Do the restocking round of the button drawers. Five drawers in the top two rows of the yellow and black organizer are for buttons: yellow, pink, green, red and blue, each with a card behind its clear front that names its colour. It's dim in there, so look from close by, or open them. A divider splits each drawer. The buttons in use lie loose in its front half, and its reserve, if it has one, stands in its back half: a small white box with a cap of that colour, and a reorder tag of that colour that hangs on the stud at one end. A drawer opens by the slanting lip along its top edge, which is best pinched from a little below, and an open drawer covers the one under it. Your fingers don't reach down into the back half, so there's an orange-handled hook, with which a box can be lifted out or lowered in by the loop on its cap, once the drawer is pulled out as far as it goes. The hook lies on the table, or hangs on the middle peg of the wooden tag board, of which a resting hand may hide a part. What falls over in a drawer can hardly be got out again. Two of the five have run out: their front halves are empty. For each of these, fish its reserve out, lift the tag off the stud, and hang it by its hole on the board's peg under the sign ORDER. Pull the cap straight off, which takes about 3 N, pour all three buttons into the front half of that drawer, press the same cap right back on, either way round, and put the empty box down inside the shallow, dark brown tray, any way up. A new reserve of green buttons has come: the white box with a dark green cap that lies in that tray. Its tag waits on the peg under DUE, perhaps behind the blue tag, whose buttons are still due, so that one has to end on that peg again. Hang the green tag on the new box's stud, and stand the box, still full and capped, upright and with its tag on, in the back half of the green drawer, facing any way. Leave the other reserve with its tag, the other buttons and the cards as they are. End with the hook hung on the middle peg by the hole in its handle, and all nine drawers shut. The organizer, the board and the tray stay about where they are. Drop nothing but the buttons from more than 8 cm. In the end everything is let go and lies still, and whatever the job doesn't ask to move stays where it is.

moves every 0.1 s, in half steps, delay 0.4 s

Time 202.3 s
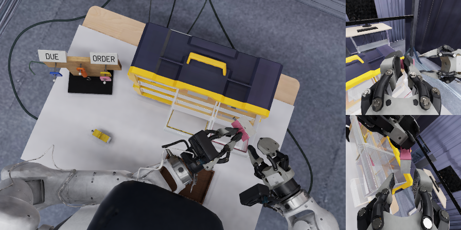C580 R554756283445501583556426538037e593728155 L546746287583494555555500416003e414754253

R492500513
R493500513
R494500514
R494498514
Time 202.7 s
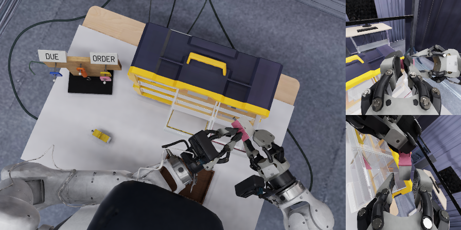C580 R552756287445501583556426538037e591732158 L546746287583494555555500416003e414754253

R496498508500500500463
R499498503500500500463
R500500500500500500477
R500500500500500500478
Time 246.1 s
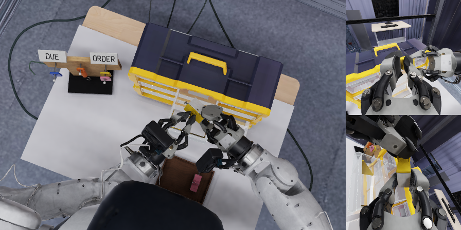C580 R521756302427499568547427550024e601731191 L517746298569495572572500431003e395750238

L497496497
L494492495
L488484487
L484478482
L481478479
L481484479e480490477
L489496487e489494478
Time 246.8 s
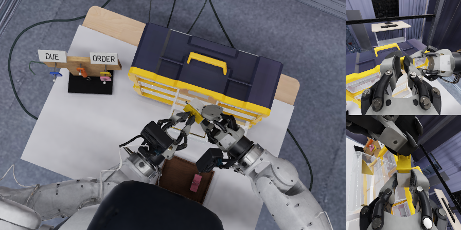C580 R521756302427500568547427550024e601731191 L517746297569495572572500431003e395750238

L494506495
L499508498
L499508498
L499508498
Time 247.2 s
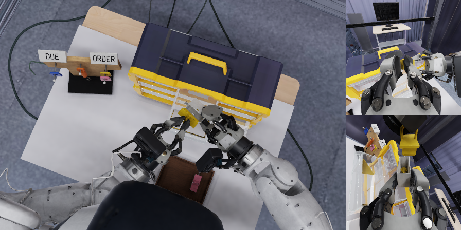C580 R521757302427500568546427550024e601731191 L513739294569493572572501431003e391748236

L499508498
L499508498
L499510498
L499510498
L500508500
L500508500
L500506500
L500506500
L500506500
R498500501526500475490 L500506500
R498500501552500452490 L500506500
R497500499558500446490 L500506500
R499502498558500444490
R502502499545500456490
R502502499531500471490
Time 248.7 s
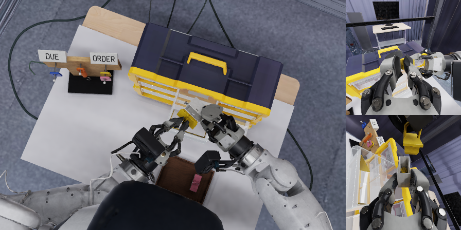C580 R521756302427500568536415538024e601731191 L513739293569494572572500431003e391748235

R502504499526502475490
R503504501526502475490
R501502502526500475490
R501502502526500475490
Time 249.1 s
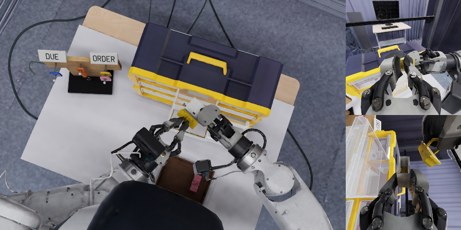C580 R521756301427499568505400505024e602730192 L513740293569495572572500431003e391748235

R503504501526502475490
R503504501526502475490
R500502500526500475490
R500502500526500475490
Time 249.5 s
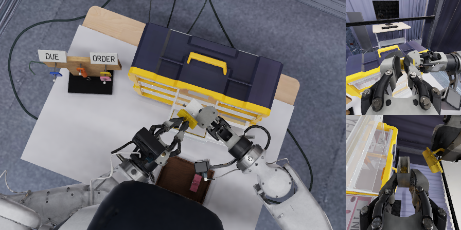C580 R521756301427499568484403482024e602730192 L513740293569495572572500431003e391748235

R503502501531500471490
R503504501535500466490
R501504504535502466490
R503502501535500466490
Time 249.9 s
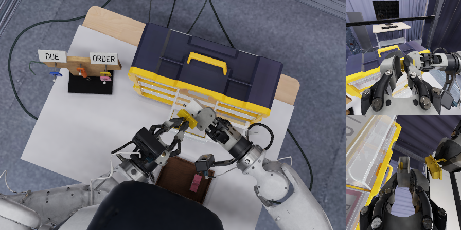C580 R520756301427500568466413463024e602729193 L513740293569495572572500431003e391748235

R512506498528500468490e523314665
R531512499519502469490e513346620
R548516499514504472490e507386573
R538510501507502483490e502436533
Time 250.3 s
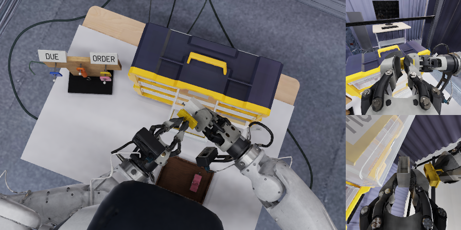C580 R518755302427497568453430447024e604723199 L513740293569495572572500431003e391748235

R513504502502500493490
hold
hold
hold
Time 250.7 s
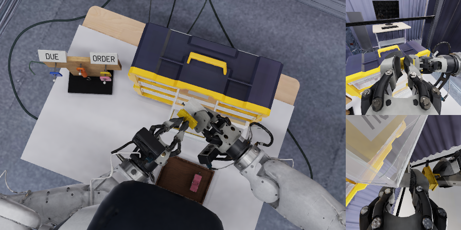C580 R519756301427498569446440441024e606705216 L513740293569495572572500431003e391748235

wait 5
R500500500471500526490
R500500500441500552490
R499498498435498560490
R494496495436498562490
R494496494436500562490
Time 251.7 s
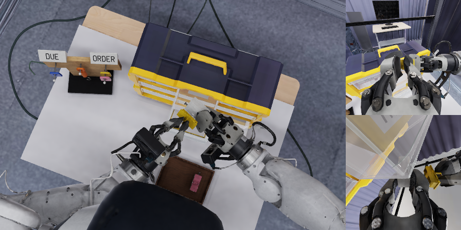C580 R521756302427500569447438443024e606702217 L513740293569495572572500431003e391748235

R492496494436498562490e505514482 Le502502487
R491496492436498562490e508526472 Le503502484
R497492497436502564490
R494492495448500554490 L503502503
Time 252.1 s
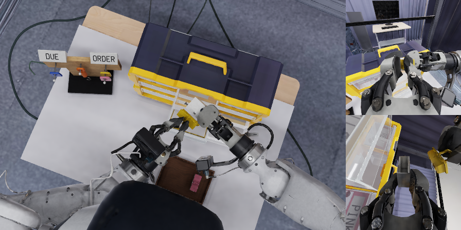C580 R522757303428501569483403483024e606702218 L513740293569495572572500431003e391748235

R494490495460498544490 L506506506
R497494497470500531490 L509506508
R499494498479500521490 L509504510
R497494497490500514490 L506502506
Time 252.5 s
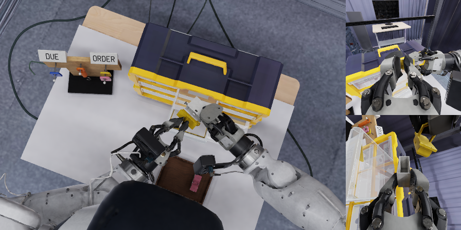C580 R522757302427501569527408530024e607704214 L513741293569495572572500431003e391748233

R495494497494500508490 L506502506
R497496497494500508490 L507502508
R497494497495500506490 L507500508
R497496497 L504496505
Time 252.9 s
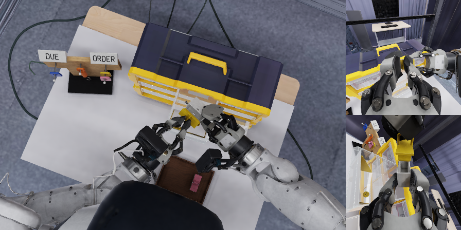C580 R521757302427501568544423547024e608706213 L514743294569496572572500431003e393749233

R495494497 L501496502
R495492497 L501496502
R495492497 L500496500
R495492497 L502496499
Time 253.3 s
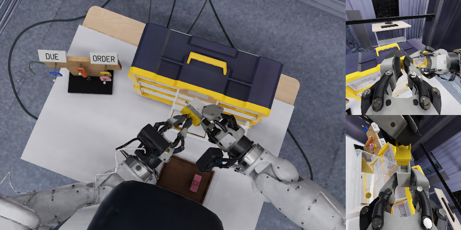C580 R521757302427501568546427550024e608706212 L515744295569496572572500431003e394750233

R495492497 L502496499
R495492497 L500496500
R497496499 L500496500
R500498500 L500496500
L502496499
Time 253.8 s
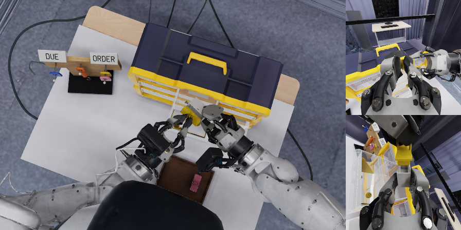C580 R521757302427501568546427550024e608706212 L515744296569495572572500431003e394750233

L502496499
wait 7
L501504504
L502508508
L502508508
L499502504
hold
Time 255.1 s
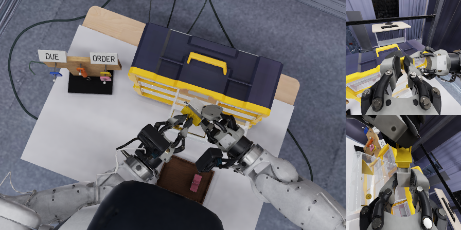C580 R521756302427500568547427550024e608706212 L515743296569495572572500431003e394750234

hold
hold
hold
L503504501
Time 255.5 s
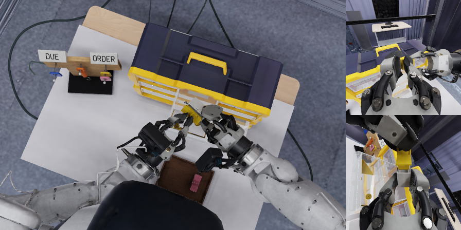C580 R521756302427500568547427550024e608706212 L516744296569495572572500431003e394750234

L503506501
L506510506
L510514512
L512516513
L512518513
L511518513
R497498499 L511518513
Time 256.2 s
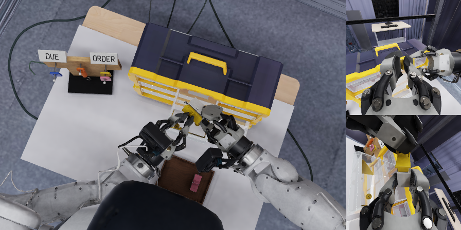C580 R521756302427500568547427550024e608706212 L516745297569495572572500431003e395750234

R492496496 L508518512
R487494493 L502514508
R485494492503494501490 L500512506
R485494492503494501490 L499512504
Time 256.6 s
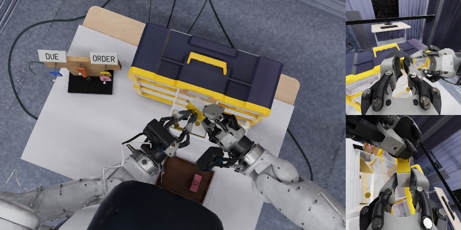C580 R522757302428501570547427550024e608706212 L519747299569494572572500431003e397752235

R485494492503494501490 L499512504
R485494492 L492502496
R485494492 L484492488
R487496493 L487494492
R495498497 L495500497
hold
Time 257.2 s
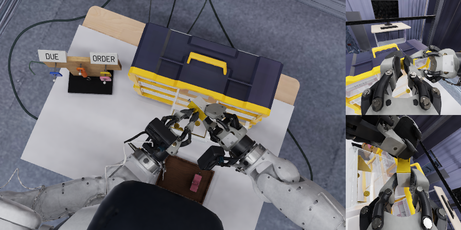C580 R523757303429501570547427549024e608706212 L519748300569493572572500430003e398752235

hold
L503506501
L506510506
L509514508
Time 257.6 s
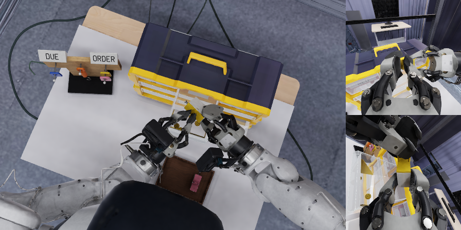C580 R521756302427500568547427550024e608706212 L518747299569495572572500431003e397751235

R497498497 L509516510
R494498495 L507514508
R492496494 L504512505
R490496495 L501512504
R489496493 L501512504
R489496493 L501512504
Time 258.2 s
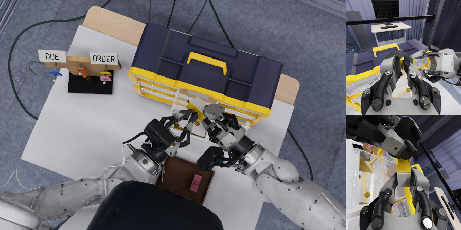C580 R522757302428501570547427549024e608706212 L519747299569493572572500431003e398752235

R490496495 L499508503
R489496493 L497504499
R489496493 L494502495
R490496495 L492500496
R492498496 L495502497
R495498497
hold
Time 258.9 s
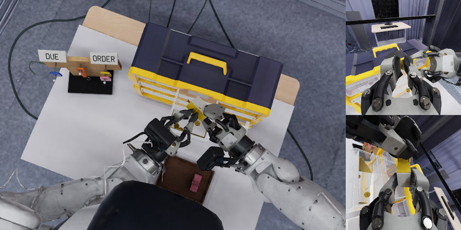C580 R522757302428501569547427549024e608706212 L519747299569494572572500431003e398752235

hold
hold
hold
R497500499500500500517
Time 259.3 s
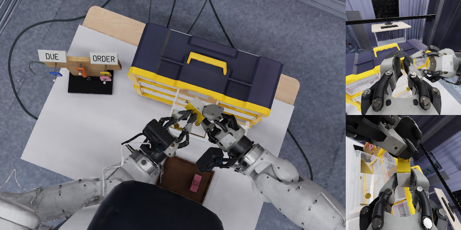C580 R521757302427500569547427550024e608706212 L518747299569494572572500431003e397751235

R497500499500500500516
R500500500500500500513
R508504506 L500496500
R510504505 L500496500
R510504505
R511504507
R511506507
